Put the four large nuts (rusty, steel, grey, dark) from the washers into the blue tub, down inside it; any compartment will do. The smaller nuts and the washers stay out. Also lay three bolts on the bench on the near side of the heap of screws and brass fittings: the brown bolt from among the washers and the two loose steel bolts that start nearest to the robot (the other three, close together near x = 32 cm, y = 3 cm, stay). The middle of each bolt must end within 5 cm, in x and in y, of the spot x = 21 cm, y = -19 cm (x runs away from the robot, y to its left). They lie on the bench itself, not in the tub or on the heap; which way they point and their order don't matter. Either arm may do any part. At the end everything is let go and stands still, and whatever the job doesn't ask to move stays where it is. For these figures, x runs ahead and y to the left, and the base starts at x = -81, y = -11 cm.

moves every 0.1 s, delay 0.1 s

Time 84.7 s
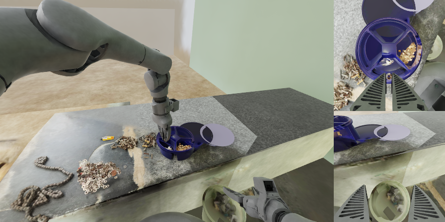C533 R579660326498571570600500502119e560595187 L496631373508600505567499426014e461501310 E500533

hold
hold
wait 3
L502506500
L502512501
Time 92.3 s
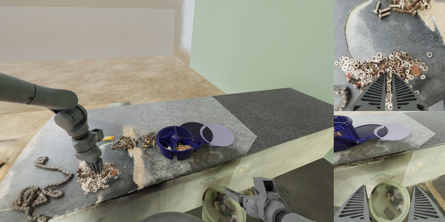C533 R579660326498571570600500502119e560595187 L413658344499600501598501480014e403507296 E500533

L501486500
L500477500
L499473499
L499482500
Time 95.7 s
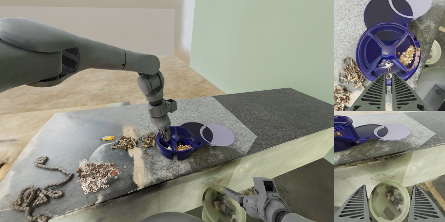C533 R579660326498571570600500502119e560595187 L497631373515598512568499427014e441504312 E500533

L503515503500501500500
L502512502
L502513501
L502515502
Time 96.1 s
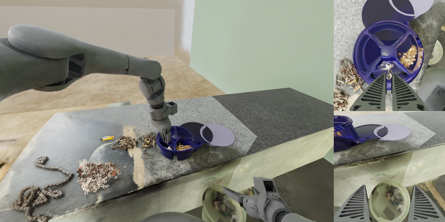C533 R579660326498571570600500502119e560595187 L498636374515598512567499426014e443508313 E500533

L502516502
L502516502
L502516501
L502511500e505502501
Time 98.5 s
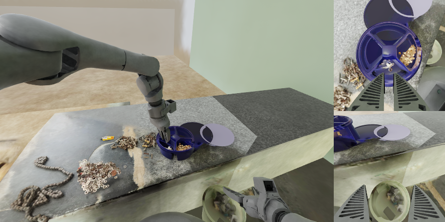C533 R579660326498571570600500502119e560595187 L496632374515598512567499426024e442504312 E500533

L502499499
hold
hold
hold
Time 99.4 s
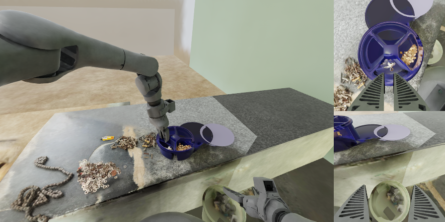C533 R579660326498571570600500502119e560595187 L494632375514598513567500426024e441503311 E500533

L454502516504502504500e479496496
L445501516504503504500e474495494
L439501514504504504500e470494492
L435501510504505504500e468494489
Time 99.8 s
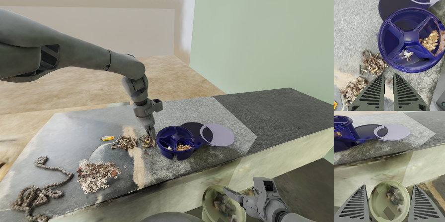C533 R579660326498571570600500502119e560595187 L473633381508598518563509423024e433501309 E500533

L433502504503506505500e465495487
L434502497502507505500e464496485
L435505488500507505500e463498483
L439507481499508504500e463499480
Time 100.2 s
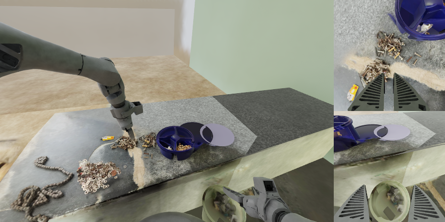C533 R579660326498571570600500502119e560595187 L449635381503598521556516418024e421500305 E500533

L444510473497509503500e463501478
L451510467496510502500e464502476
L457512462495510502500e466504475
L465513459495510501500e468506475
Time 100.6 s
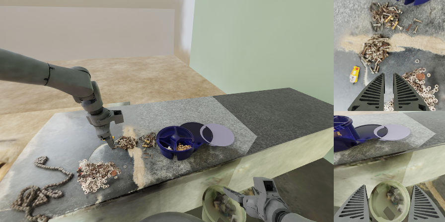C533 R579660326498571570600500502119e560595187 L422640368499599516541515410024e406501295 E500533

L473514456495510501500e471507475
L480513457494510500500e474508476
L486512459494510499500e478509477
L489512462495509499500e481509479
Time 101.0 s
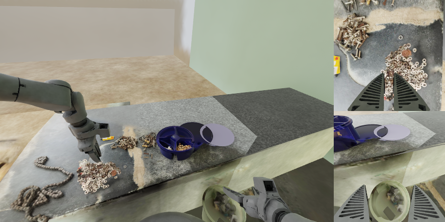C533 R579660326498571570600500502119e560595187 L411646350499600507527507404024e395504286 E500533

L494509468496507500500e484508482
L497507475497506500500e488507486
L498506480497504500500e491506489
L499502489499503499500e495503493
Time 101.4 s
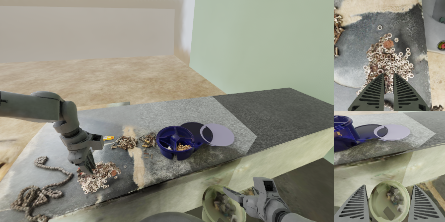C533 R579660326498571570600500502119e560595187 L409650338500600502517502401024e389507279 E500533

L500501496e498501497
L500499502
L499499503
L499499503
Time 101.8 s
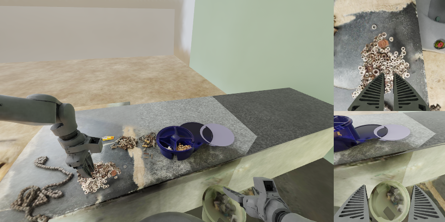C533 R579660326498571570600500502119e560595187 L409651335501600501515501401024e388507278 E500533

L499499503
L499499502
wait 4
L501506500
L501512501
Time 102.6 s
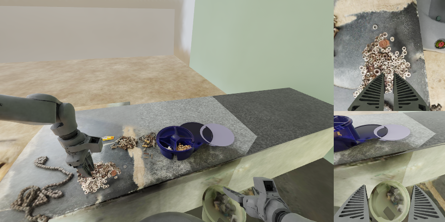C533 R579660326498571570600500502119e560595187 L408650336500600501515501401024e388507278 E500533

L501511499
L501511497
L501512498
L501513497
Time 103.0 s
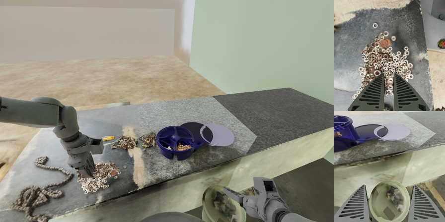C533 R579660326498571570600500502119e560595187 L408654337500600502515502401024e389509280 E500533

L501510497
L501508498
L502506499
L502504498
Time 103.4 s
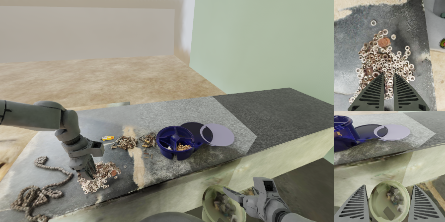C533 R579660326498571570600500502119e560595187 L408658336500600502515501401024e389511281 E500533

L501502498499500500495
L501501499499500500495
L502501499499499500495
L502501498500499500495
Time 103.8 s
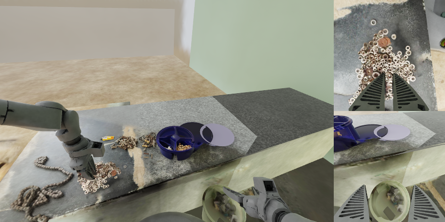C533 R579660326498571570600500502119e560595187 L408658336500600501515501401019e390511282 E500533

L499501499500500500495
L499501499500500500495
L499500499500500500495
L499500499500500500495
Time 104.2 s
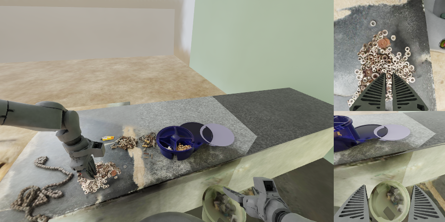C533 R579660326498571570600500502119e560595187 L409658336501600501515501401015e390511282 E500533

L500493500500500500508
L500486500
L500477502
L500472502
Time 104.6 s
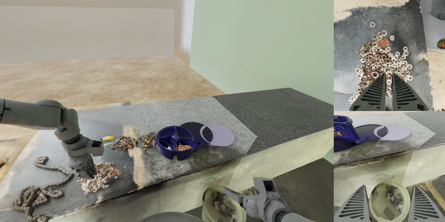C533 R579660326498571570600500502119e560595187 L409655335500600500515500401015e389509280 E500533

L500481504
L501492504
hold
hold
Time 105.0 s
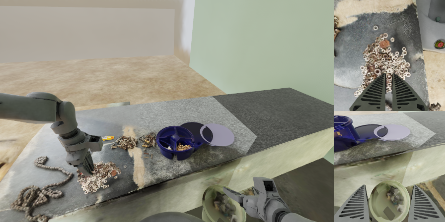C533 R579660326498571570600500502119e560595187 L409649336501600501515501401015e388507278 E500533

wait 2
L499499500e501499502
L499499502499498501500e504497505
L500497506499497501500e508495510
L497498507498495501500e512492514
L496496510498494502500e516489517
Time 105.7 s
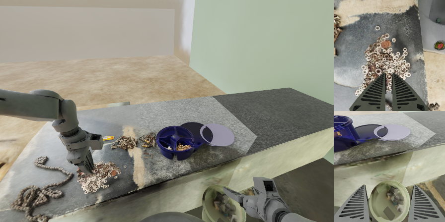C533 R579660326498571570600500502119e560595187 L409648337500600500518500402015e390505280 E500533

L497493514499493503500e520488520
L500491518499492503500e524487522
L502490522499491503500e529486525
L506488525500491503500e533487526
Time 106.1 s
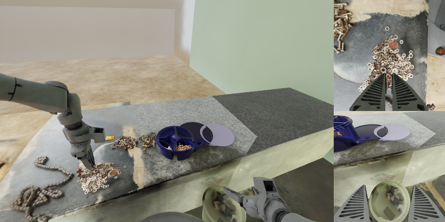C533 R579660326498571570600500502119e560595187 L409645342498600497530498405015e398500288 E500533

L512487529501491504500e537487526
L518486531501490504500e542489526
L525486532502490503500e546491525
L532486533503491502500e548492522
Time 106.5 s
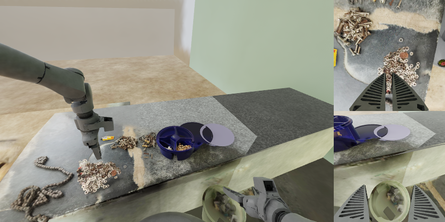C533 R579660326498571570600500502119e560595187 L416640353495600497544499410015e413496298 E500533

L539487533503491501500e550495520
L546488532503492501500e552499517
L554490530503493500500e553501514
L561491526503493499500e553503511
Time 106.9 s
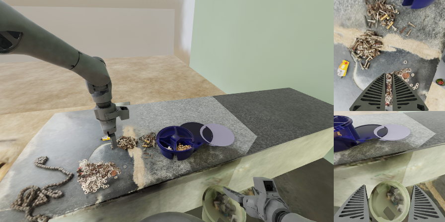C533 R579660326498571570600500502119e560595187 L433635366496600500556502417015e432493305 E500533

L565493522503494499500e551504507
L568494517503496498500e549506504
L569497511502496497500e546506500
L568497507502497497500e543507498
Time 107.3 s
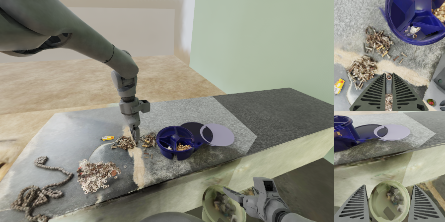C533 R579660326498571570600500502119e560595187 L460632374500600503564503423015e452495308 E500533

L565499502501498497500e539507496
L560500498501499496500e534507495
L552500496501499497500e528506495
L542500497501499498500e523506495
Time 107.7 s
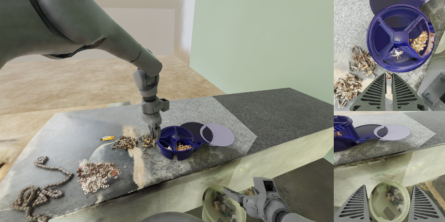C533 R579660326498571570600500502119e560595187 L485631374505600505567500425015e466498307 E500533

L532500496500499498500e517505496
L519501497e510504498
L507501500e504502499
L503501500
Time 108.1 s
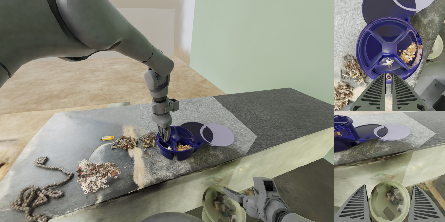C533 R579660326498571570600500502119e560595187 L496631373507600505567499426015e472500306 E500533

hold
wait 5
L501506500
L502512501
L503515501
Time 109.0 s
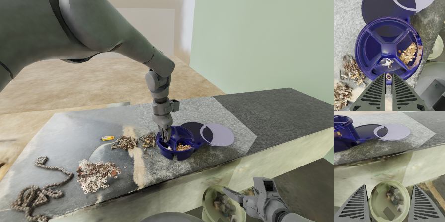C533 R579660326498571570600500502119e560595187 L497632373507600505568499426015e473501306 E500533

L502512502500499499500
L501512502
L500514503
L500515502
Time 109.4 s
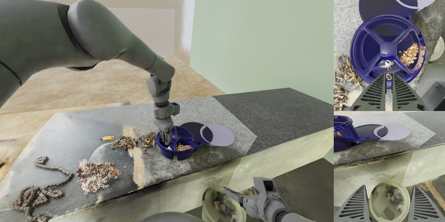C533 R579660326498571570600500502119e560595187 L498637373508600505568498427015e473504307 E500533

L501516501e495512506
L501514501e494511506
L498515500
L499515501
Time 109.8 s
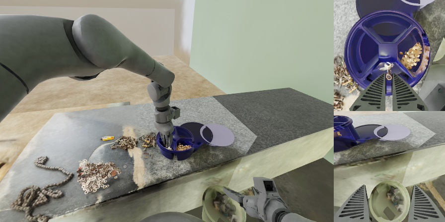C533 R579660326498571570600500502119e560595187 L498643374508600505568498427015e472509309 E500533

L500515502
L500516503
L499514502
L500511501
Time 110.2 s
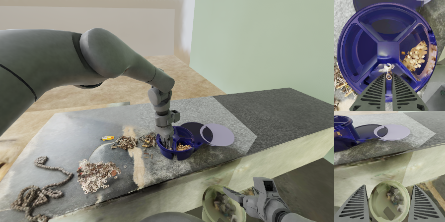C533 R579660326498571570600500502119e560595187 L499648374508600505568498427015e473513310 E500533

L499509503
L499505503501501501514
L499502502500501500509e494502503
L498490501e491493502
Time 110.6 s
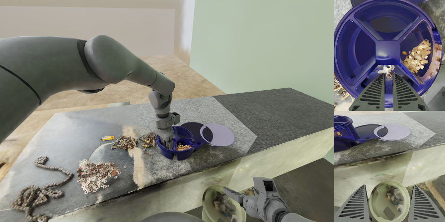C533 R579660326498571570600500502119e560595187 L499651374508600505568498427020e473515310 E500533

L494482500
L495469501
L497461500
L497458500501500500520
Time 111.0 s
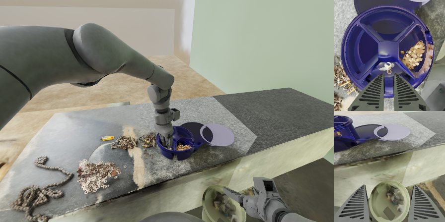C533 R579660326498571570600500502119e560595187 L498643373508600504568498426025e470509310 E500533

L497458500501500500520
L496457501501500500512
L496457500
L497473501
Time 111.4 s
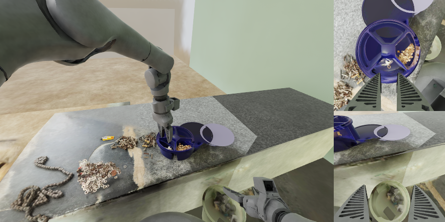C533 R579660326498571570600500502119e560595187 L497629373508600505568498427043e468499307 E500533

L498490502
hold
hold
hold
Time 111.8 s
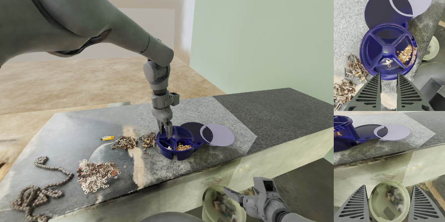C533 R579660326498571570600500502119e560595187 L497623373508600505568499427044e468495305 E500533

hold
hold
hold
hold
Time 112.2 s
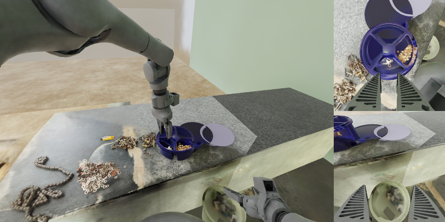C533 R579660326498571570600500502119e560595187 L496623373508600505568499427044e467495305 E500533

hold
hold
hold
hold
